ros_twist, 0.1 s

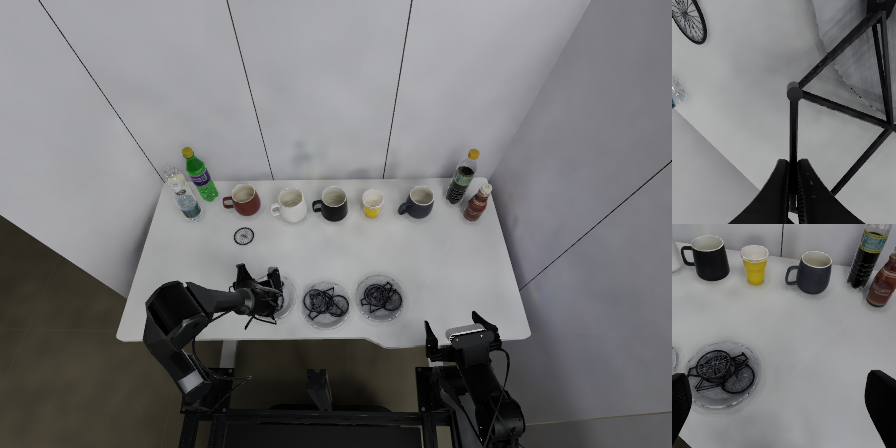R 102 -285 273, 88 12 -47, 17 -98 8, 100. L 262 253 74, 46 54 -71, -76 -17 -62, 4. Camera -122 -43 1077, 51 1 -86, 1 -100 -1

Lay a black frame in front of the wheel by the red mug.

right_twist: {linear: {x: 0.000, y: 0.000, z: 0.000}, angular: {x: 0.00, y: 0.00, z: 0.00}}
right_gripper: {position: 0.100}
left_twist: {linear: {x: 0.017, y: 0.051, z: 0.007}, angular: {x: -0.14, y: 0.11, z: 0.02}}
left_gripper: {position: 0.000}
